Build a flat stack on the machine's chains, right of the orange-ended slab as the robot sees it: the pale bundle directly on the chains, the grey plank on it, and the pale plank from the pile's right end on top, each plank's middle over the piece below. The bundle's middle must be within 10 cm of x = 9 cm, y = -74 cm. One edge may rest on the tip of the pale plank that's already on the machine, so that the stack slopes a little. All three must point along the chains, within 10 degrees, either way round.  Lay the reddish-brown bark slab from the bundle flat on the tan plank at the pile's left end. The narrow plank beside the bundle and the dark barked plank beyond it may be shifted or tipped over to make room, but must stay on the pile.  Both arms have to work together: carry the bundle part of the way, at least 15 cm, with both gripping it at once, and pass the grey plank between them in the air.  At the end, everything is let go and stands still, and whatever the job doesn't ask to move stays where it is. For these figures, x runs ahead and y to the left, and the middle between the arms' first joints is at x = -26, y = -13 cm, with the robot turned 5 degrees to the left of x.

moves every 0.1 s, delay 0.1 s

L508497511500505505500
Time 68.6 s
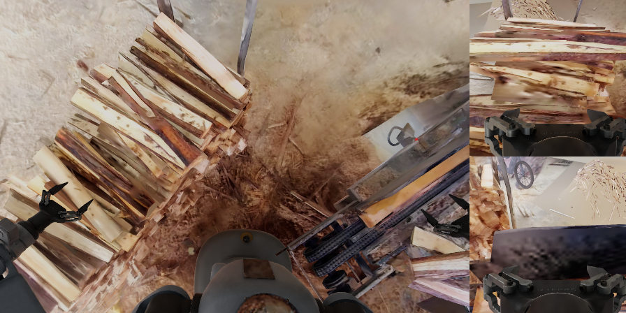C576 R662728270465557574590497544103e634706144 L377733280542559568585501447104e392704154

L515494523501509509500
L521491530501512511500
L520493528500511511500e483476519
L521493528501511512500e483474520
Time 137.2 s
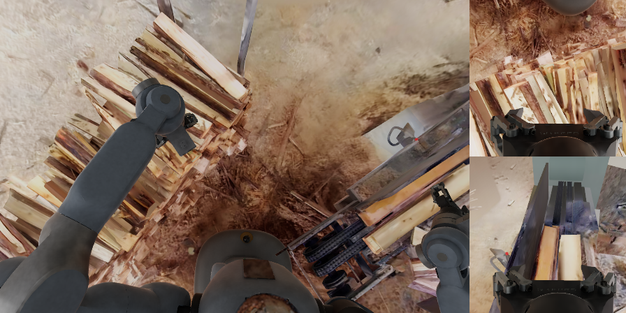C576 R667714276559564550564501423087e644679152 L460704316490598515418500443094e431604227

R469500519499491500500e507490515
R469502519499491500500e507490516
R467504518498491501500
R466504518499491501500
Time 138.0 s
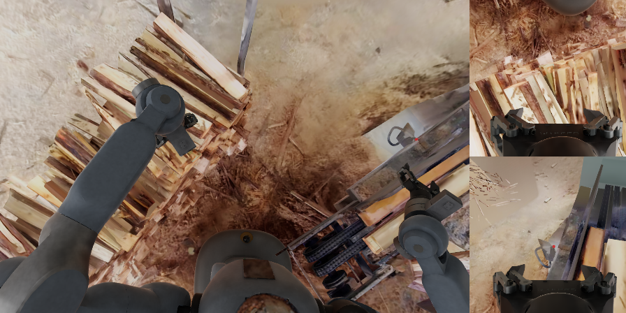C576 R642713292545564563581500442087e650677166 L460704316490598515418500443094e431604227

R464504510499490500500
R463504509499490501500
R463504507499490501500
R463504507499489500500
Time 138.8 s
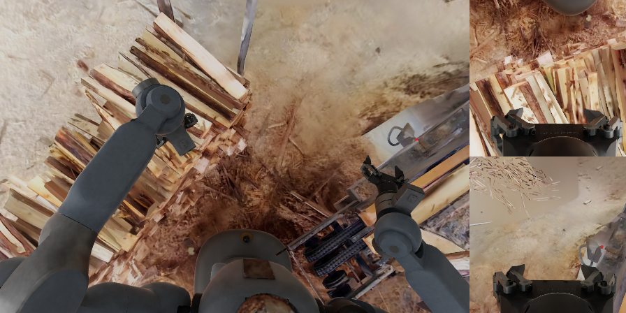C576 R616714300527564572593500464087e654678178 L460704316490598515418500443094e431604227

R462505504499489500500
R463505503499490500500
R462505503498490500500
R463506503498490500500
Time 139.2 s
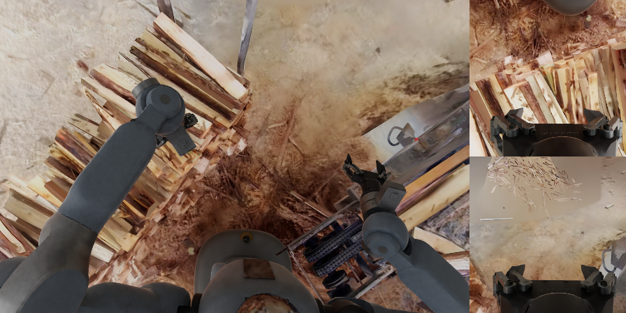C576 R599715303515564576598500480087e655678187 L460704316490598515418500443094e431604227

R464505503499490500500
R463505503499489500500
R463507504499489500500
R464507505499490500500
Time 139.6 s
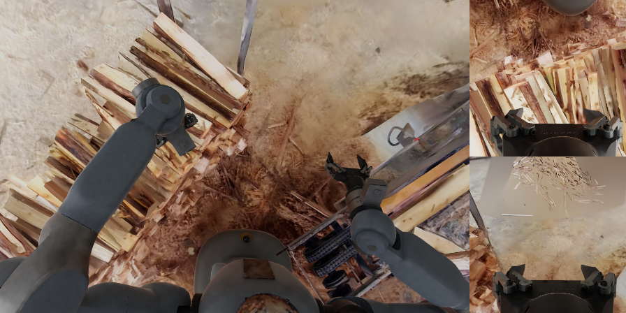C576 R585715306504563578600500495087e655679197 L460704316490598515418500443094e431604227

R466509507498490500500
R466509509498490500500
R469511511498491500500
R469512513499491499500
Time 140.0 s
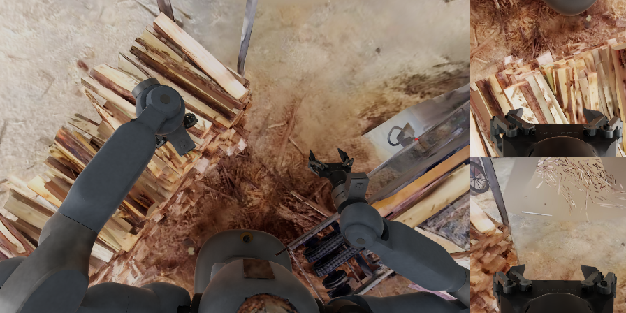C576 R571717311493563577600500509087e654679209 L460704316490598515418500443094e431604227

R471513515498492499500e492495529
R472515516498492500500e492494528
R476513521499493500500
R477516521498493500500
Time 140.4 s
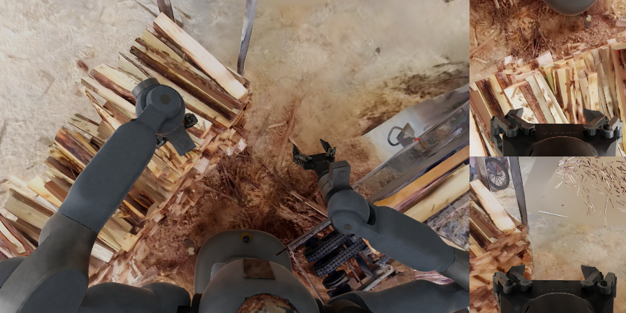C576 R559721319484563576598500520087e651679221 L460704316490598515418500443094e431604227

R478517521498493500500
R479518522499493499500
R480519523498494499500e488495524
R480520523498494500500e488493524
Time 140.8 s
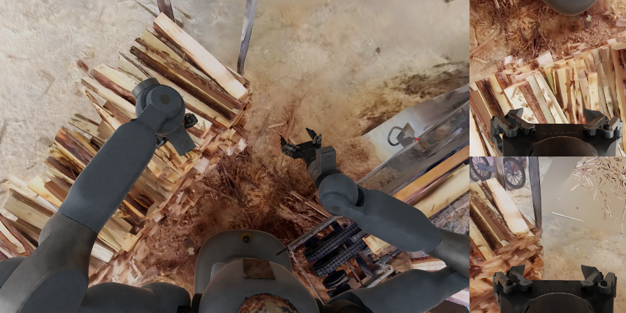C576 R549727329476564573595500531087e647680231 L460704316490598515418500443094e431604227

R482515525499494500500
R481517524498494499500
R481518524499494499500
R481519523499494499500
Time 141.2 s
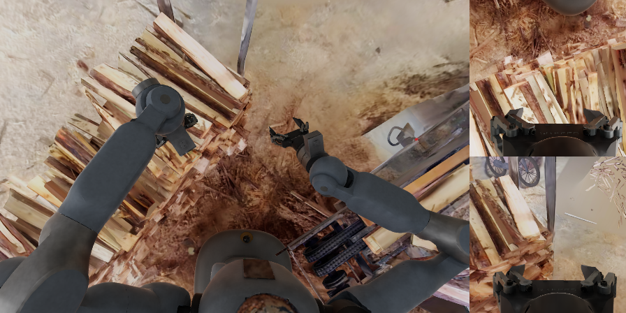C576 R540731340469563571592499540087e642678241 L460704316490598515418500443094e431604227

R482520523498494499500e484492522
R481519524498494500500e482489522
R483516526499495499500
R483517525499495499500
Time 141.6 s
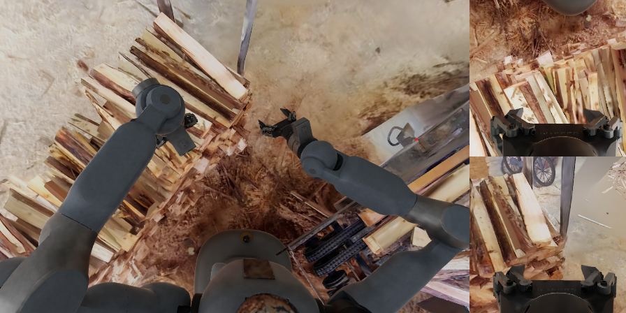C576 R531737349463563568587500549087e635677250 L460704316490598515418500443094e431604227

R481517524499494499500
R483519525498494499500e478495521
R482519525498495500500e477492521
R484516527500495499500
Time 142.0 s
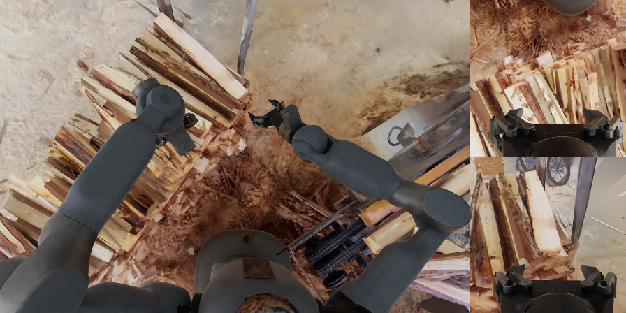C576 R522742359456564563582500557087e627677259 L460704316490598515418500443094e431604227

R483517526500494499500
R483517526499495500500
R493513516
R494511514499498499500e484494510
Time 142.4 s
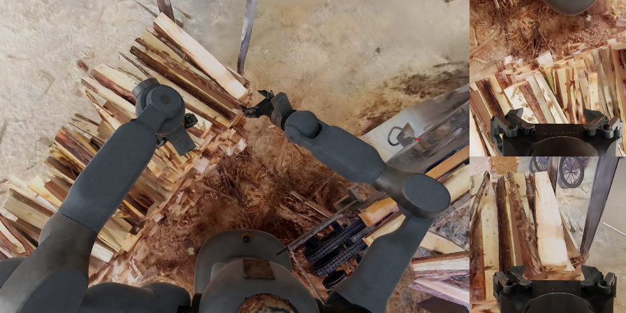C576 R515747368451563560578500563087e618676266 L460704316490598515418500443094e431604227

R490512515499496499500e480493512
R489511516499497499500
R498507511
R498508507499499500500
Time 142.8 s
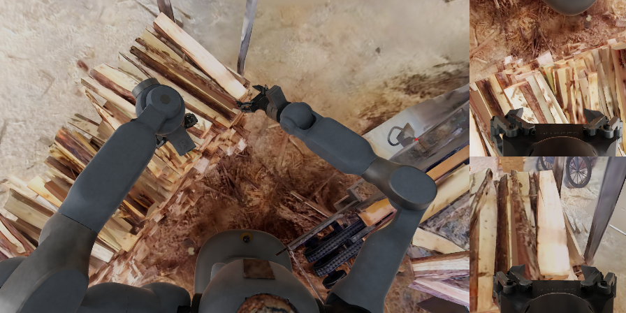C576 R511749374449564558575499567087e612676270 L460704316490598515418500443094e431604227

R496509507
R496509507499499499500
R497507506499498499500
R499506505
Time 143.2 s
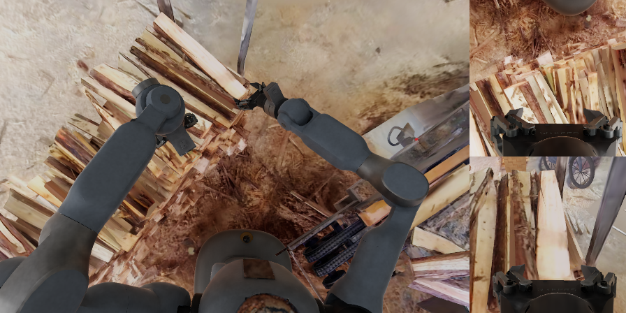C576 R508751376447564556572499569087e608676272 L460704316490598515418500443094e431604227

R500507505e493496503
R498507503499499500500e492496503
R498505503
R501504505
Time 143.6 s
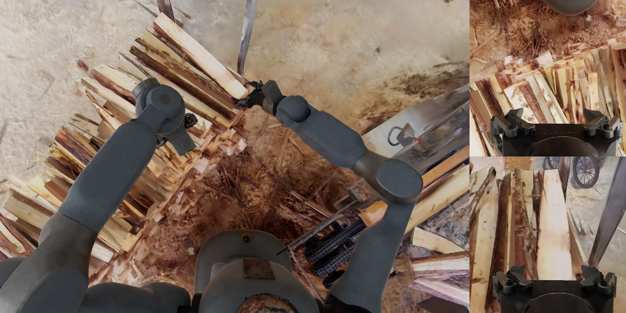C576 R507752378446564555571500570087e606676273 L460704316490598515418500443094e431604227

R500504502
R501505500
R502504499
R502504498
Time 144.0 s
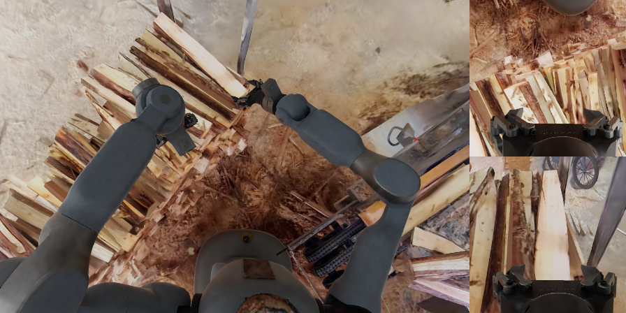C576 R507752379446564555571499570087e605676273 L460704316490598515418500443094e431604227

R502504498
R502504499
R502504499
R502504499
R502504499
R502504499
R502504499
R501503499
R501502499
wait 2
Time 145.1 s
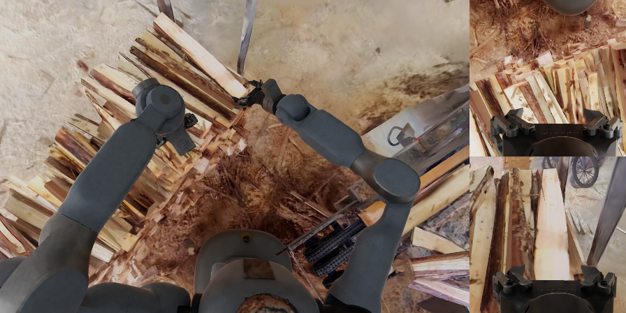C576 R507753379446564555571500570087e604676274 L460704316490598515418500443094e431604227

hold
R491501509501499501500
R481501519
R477501525502500501500
R478499527502500502500
R489499518
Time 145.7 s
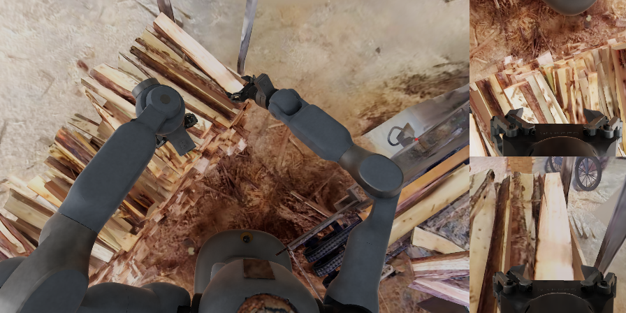C576 R498754387444562555570500571087e595679277 L460704316490598515418500443094e431604227

R492499517
R489499518502501501500
R485500515
R493500510
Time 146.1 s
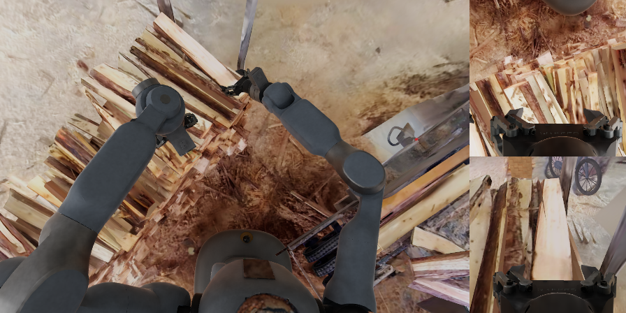C576 R494755392444561556570500571087e587681280 L460704316490598515418500443094e431604227

R496501509
R494503508
R493504507
R495503507
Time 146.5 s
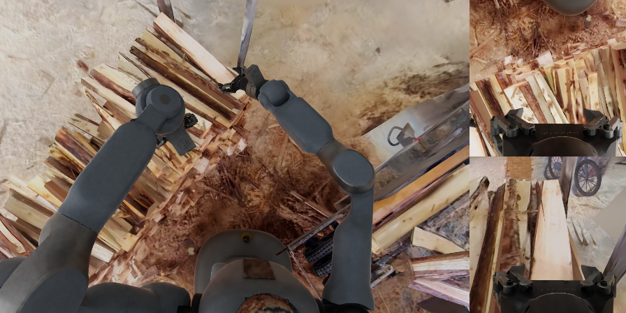C576 R491755395443561556570500571087e582683281 L460704316490598515418500443094e431604227

R498502507
R497502505
R497502505
R496503505
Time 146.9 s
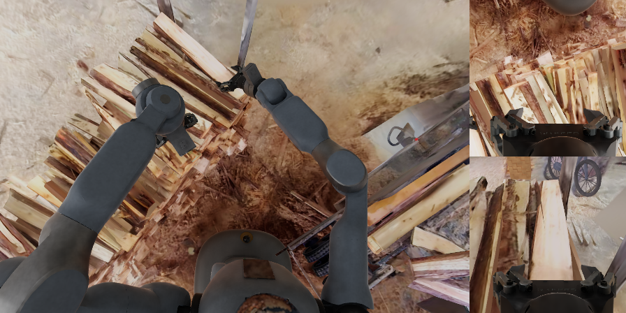C576 R490756397444561556571500571087e578685281 L460704316490598515418500443094e431604227

R497502504
R499500502
R501499501
R500499501
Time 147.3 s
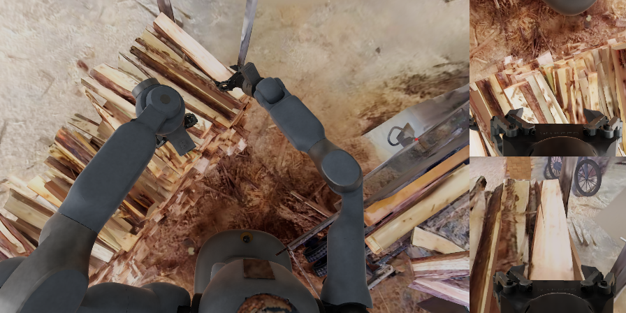C576 R489757398444561556571500571087e576686281 L460704316490598515418500443094e431604227

hold
R501502501
R501505501
R501507501
R501505501
R501505500
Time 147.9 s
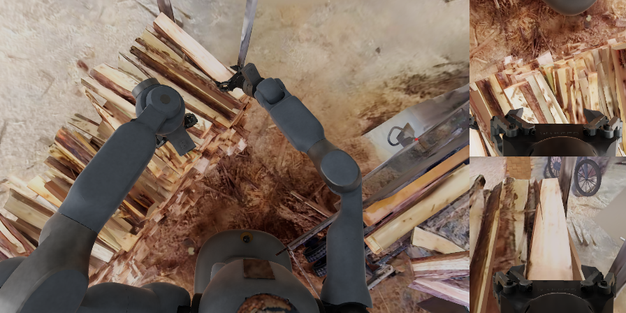C576 R490758399444560556571500571088e576687281 L460704316490598515418500443094e431604227

R502508500
R502510500
R503510499
R505510499500499499500
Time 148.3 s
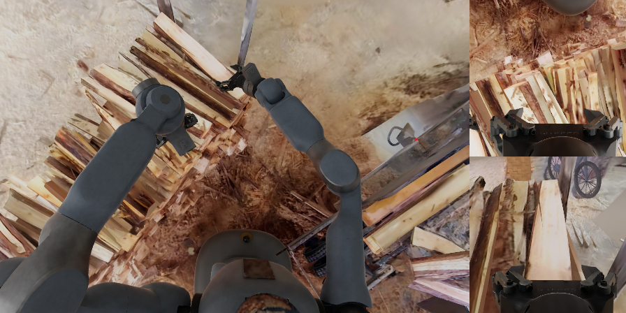C576 R490758399443559557571500571089e575687281 L460704316490598515418500443094e431604227

R507510500
R509511500
R511512500499499498500
R513513500
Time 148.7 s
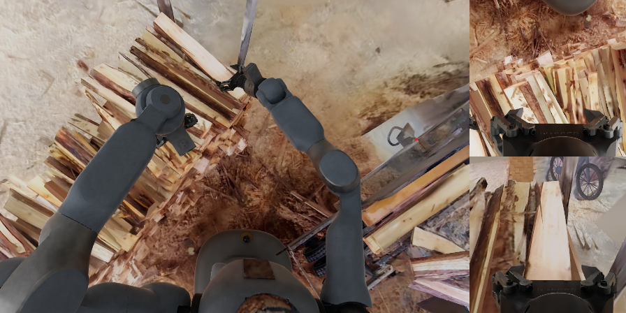C576 R490758399441558556569501573089e576688281 L460704316490598515418500443094e431604227

R515513501
R516514501
R500500500500500500500
R500500500
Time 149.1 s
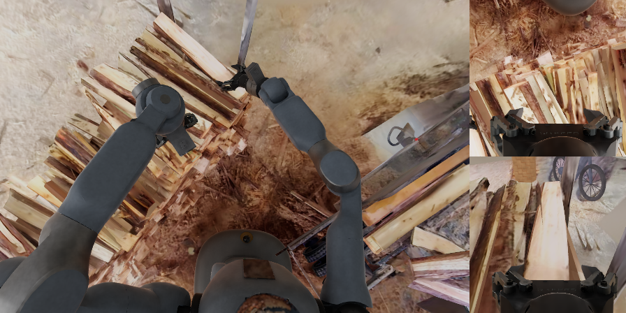C576 R491758399440558555568501573089e576688281 L460704316490598515418500443094e431604227

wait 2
R502505501500501499500
R504508502499502498500
R505511503499503497500
R508511503499502497500
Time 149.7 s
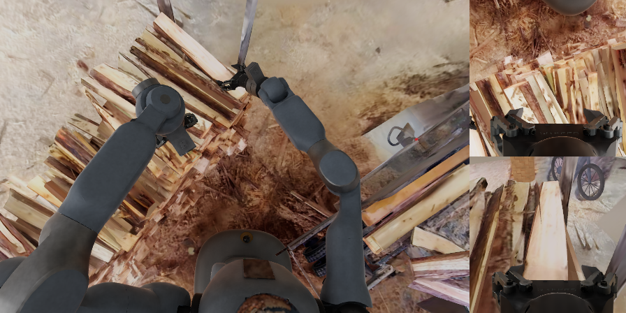C576 R491758400442558556570500572089e575688281 L460704316490598515418500443094e431604227

R511511502
R512512501
R515511502
R517511502499500498500
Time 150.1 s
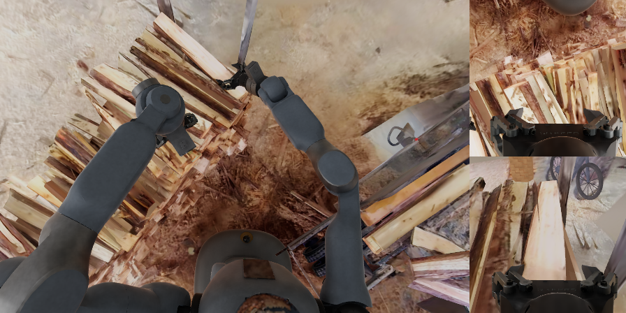C576 R491758401441558556569501572089e575688281 L460704316490598515418500443094e431604227

R518511503
R516511503
R515511502500501497500
R517511502
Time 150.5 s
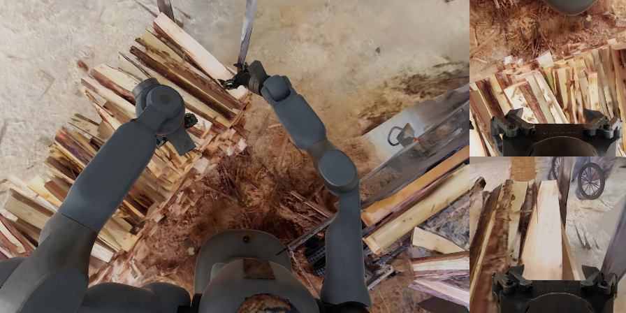C576 R493759401440558555568501573089e575688281 L460704316490598515418500443094e431604227

R519511502499500497500
R517511502499500497500
R515511502500501497500
R512511502500502497500
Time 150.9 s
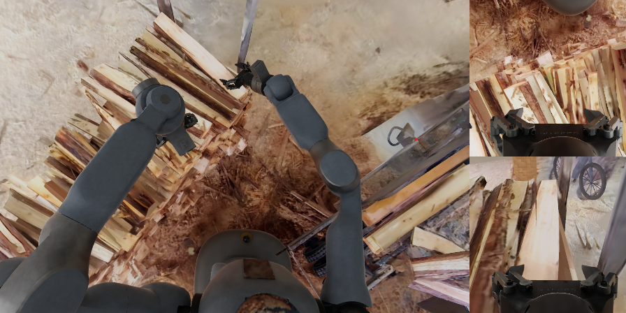C576 R495759401440558554568501574089e576688281 L460704316490598515418500443094e431604227

R512511502499502497500
R512511502499501497500
R512511502499501497500
R511511501500502497500
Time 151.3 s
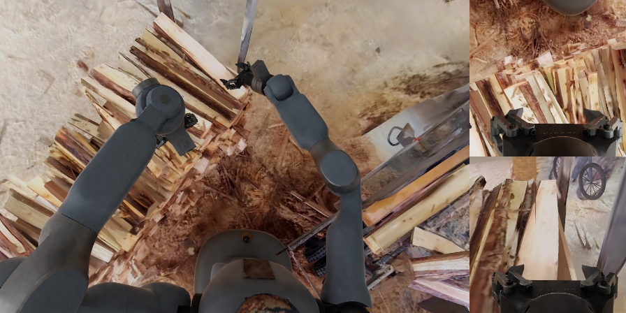C576 R495759401440559554568501574089e576688281 L460704316490598515418500443094e431604227

R510511501500502497500
R510511500
R510511501
R510511501
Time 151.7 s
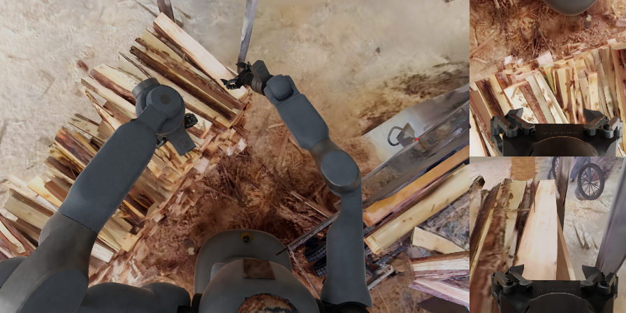C576 R495758401441558555568500573090e576688281 L460704316490598515418500443094e431604227

R507504500499501498504
R503497500
R494496495
R485494492
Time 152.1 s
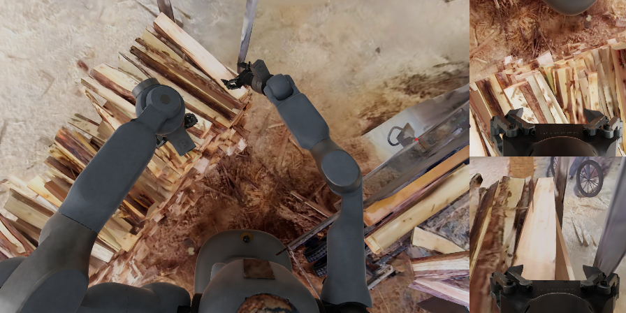C576 R496758401443560555569499572093e577687281 L460704316490598515418500443094e431604227

R483495492500501500500
R487496494
R487498494
R490498496
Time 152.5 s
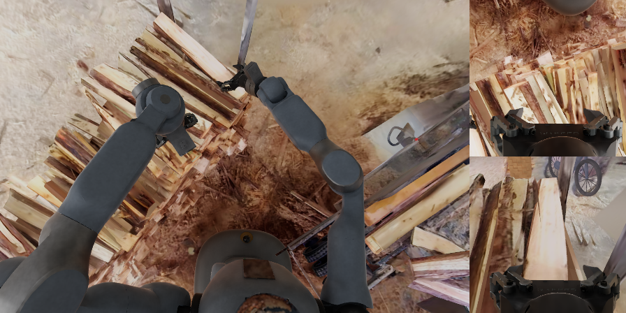C576 R490758398444561556570499571093e577686281 L460704316490598515418500443094e431604227

R494501499
R498504501
R499505501
R500505501
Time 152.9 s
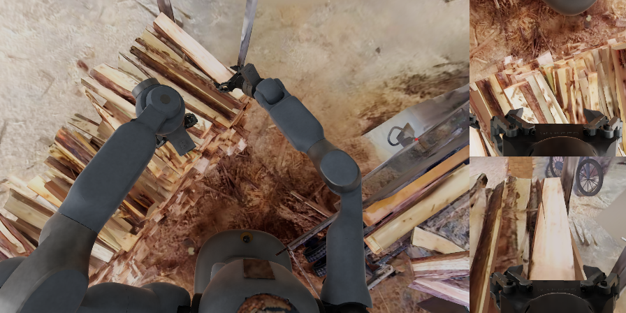C576 R489759398443561556570500572093e576687281 L460704316490598515418500443094e431604227

R499505501
R499506501
R499504501
hold
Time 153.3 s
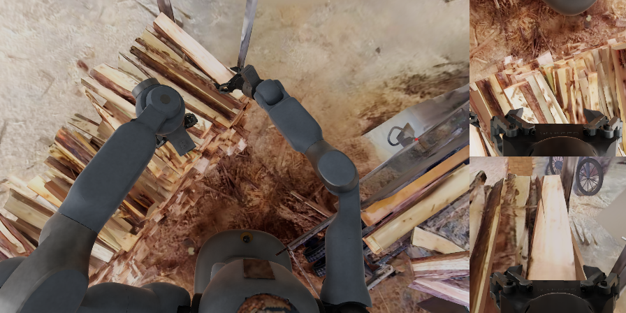C576 R489761398443561556570500571093e575688281 L460704316490598515418500443094e431604227

hold
hold
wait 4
R500501500500500500460
R500502500500501500460
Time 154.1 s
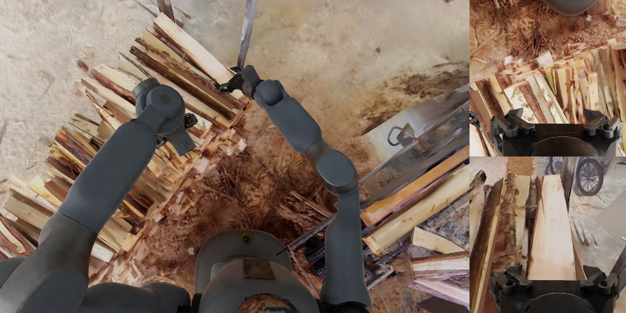C576 R489761398443560556570500572084e574688281 L460704316490598515418500443094e431604227

R501502500500501500460
R503502501500501500460
R514497497500500500460
R526493494500500500460
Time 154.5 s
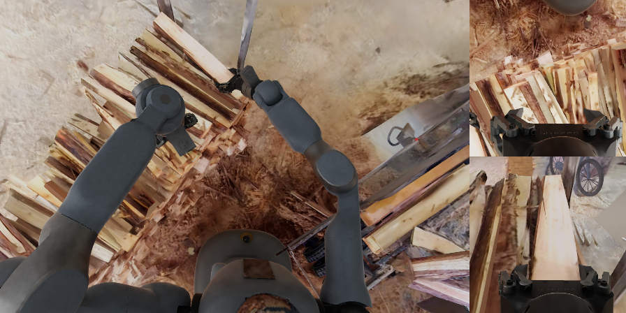C576 R489762397443560556570500572077e578687281 L460704316490598515418500443094e431604227

R532494488
R528494484500500500490
R523495480500498501490
R521496479
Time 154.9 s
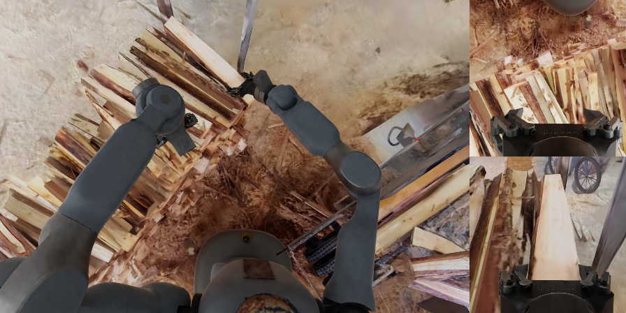C576 R502761391443561555569500572077e592684278 L460704316490598515418500443094e431604227

R522495480
R523496480501499500490
R524496480
R524496480500499501490
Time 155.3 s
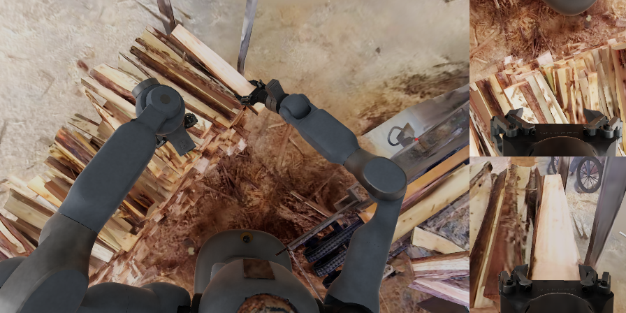C576 R511761382442561555568499573077e604681274 L460704316490598515418500443094e431604227

R513496488
R512496490
R513496489501499500490
R516497489
